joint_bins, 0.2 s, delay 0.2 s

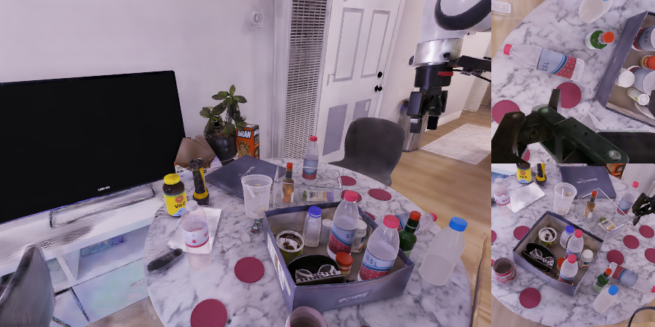R joints -9 -20 -14 -136 0 108 -8, 368 -143 378, -15 13 -98, 24 97 9, 88. Camera 280 617 600, 63 -63 -46, -71 -70 -2

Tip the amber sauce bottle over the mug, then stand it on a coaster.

128 153 126 147 145 123 143 255
